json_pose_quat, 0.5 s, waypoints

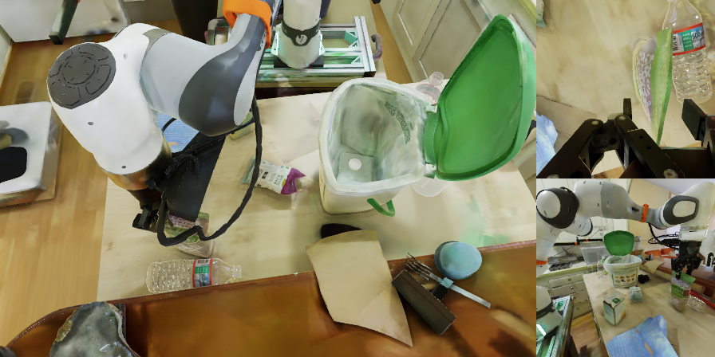R 684 -282 192, 0 0 -100, 97 -24 0, 54. Camera 923 -102 779, -46 0 -89, 1 100 -1
{"arm": {"position": [0.684, -0.282, 0.192], "rotation": [0.001, 0.789, 0.615, 0.001], "gripper": 0.054}}

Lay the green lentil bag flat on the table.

{"arm": {"rotation": [0.002, 0.789, 0.614, -0.002], "gripper": 0.000}}
